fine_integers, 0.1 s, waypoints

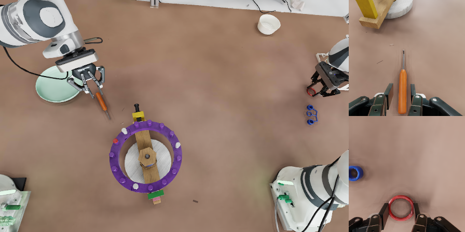R 427 -767 14, 1 0 -100, 96 27 1, 45. L 363 233 61, -51 -27 -82, -47 88 0, 32. Camera -3 7 706, 38 -11 -92, -4 -99 10
42682,-76749,1373,19028,24976,98,4496,36268,23339,6091,6186,-24639,1917,3216

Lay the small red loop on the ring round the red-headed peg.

42327,-76456,1557,18990,25048,35,425,36264,23355,6060,6142,-24603,1960,3220
